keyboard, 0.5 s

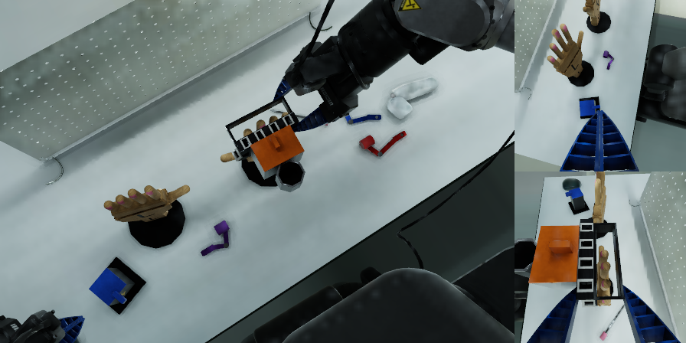R 53 781 258, -60 74 -31, -47 -2 88, 54. L -263 734 -78, 39 82 41, 73 0 -69, 0. Camera 1055, 0 98 20, 100 0 0

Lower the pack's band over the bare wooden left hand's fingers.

R> a84 r11 s80 e4 x41
